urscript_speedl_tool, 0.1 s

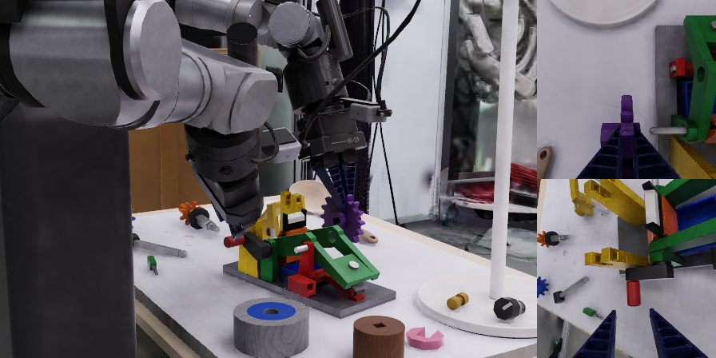R -53 284 1035, 5 70 71, 54 58 -62, 35. L 119 284 1154, 28 90 -33, -75 -1 -66, 11. Camera 385, 0 21 98, 100 0 0

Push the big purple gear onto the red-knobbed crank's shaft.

speedl(in_tool([0.000, 0.000, 0.000, 0.00, 0.00, 0.00]), a=5) # right
rq_move(170) # right
speedl(in_tool([-0.006, 0.007, 0.018, 0.00, 0.00, 0.00]), a=5) # left
rq_move(255) # left
